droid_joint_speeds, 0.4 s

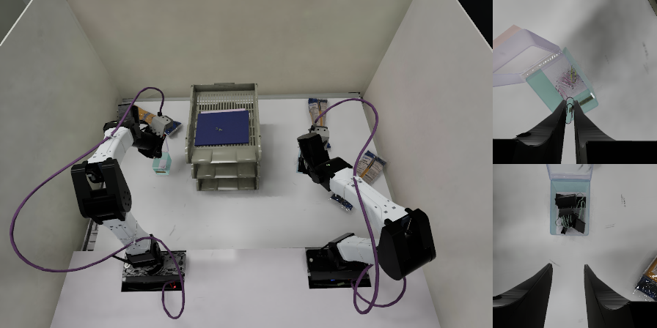R joints 25 72 47 -25 25 25, 308 -227 141, 71 -13 -69, -17 -99 1, 29. L joints 8 100 75 -42 21 42, 385 321 106, 39 -31 -87, -61 -79 1, 7. Camera -169 -6 968, 50 0 -86, -2 -100 -1

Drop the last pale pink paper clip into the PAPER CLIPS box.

[0.00, 0.00, 0.00, 0.00, 0.00, 0.00, 0.66, 0.01, 0.02, 0.02, -0.02, 0.00, 0.02, 0.97]
